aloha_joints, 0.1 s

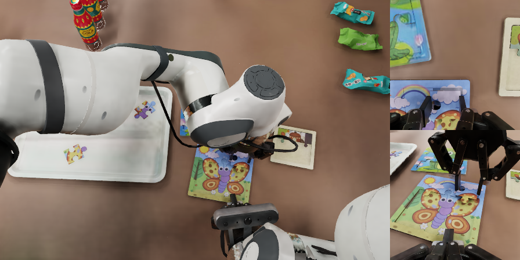R joints 72 24 9 -140 -95 129 157, 216 -85 20, 76 11 -64, 14 -99 -1, 0. L joints -51 49 -16 -86 17 132 -64, 329 -104 21, 0 0 -100, -14 -99 0, 41. Camera 8 -14 861, 42 3 -91, 4 -100 -1
[-0.887, 0.850, -0.272, -1.495, 0.295, 2.299, -1.111, 0.46, 1.252, 0.417, 0.158, -2.446, -1.652, 2.244, 2.738, 0.00]

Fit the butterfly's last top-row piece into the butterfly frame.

[-0.892, 0.866, -0.271, -1.472, 0.297, 2.293, -1.111, 0.01, 1.257, 0.465, 0.158, -2.431, -1.654, 2.235, 2.767, 0.00]
